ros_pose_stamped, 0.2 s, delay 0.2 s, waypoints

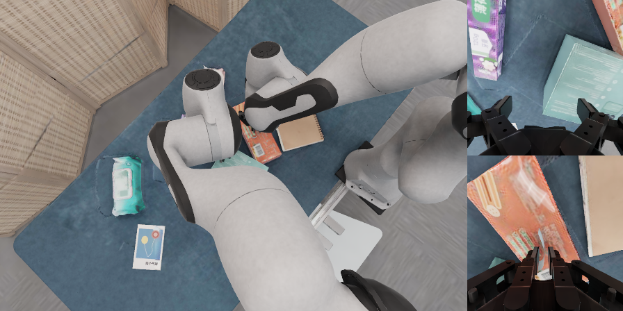R 364 -74 78, -22 20 -96, -73 -69 2, 14. L 397 121 169, -14 25 -96, -85 -52 -1, 85. Camera 232 166 956, 13 -13 -98, -71 -70 -1
right_pose: {position: {x: 0.3636, y: -0.0742, z: 0.0776}, orientation: {x: -0.908, y: 0.392, z: 0.140, w: 0.047}}
right_gripper: {position: 0.0138}
left_pose: {position: {x: 0.3973, y: 0.1207, z: 0.1688}, orientation: {x: -0.864, y: 0.483, z: 0.124, w: 0.074}}
left_gripper: {position: 0.0848}

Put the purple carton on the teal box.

right_pose: {position: {x: 0.3636, y: -0.0742, z: 0.0796}, orientation: {x: -0.914, y: 0.381, z: 0.131, w: 0.055}}
right_gripper: {position: 0.0304}
left_pose: {position: {x: 0.4680, y: 0.1346, z: 0.1488}, orientation: {x: -0.821, y: 0.548, z: 0.134, w: 0.088}}
left_gripper: {position: 0.0847}
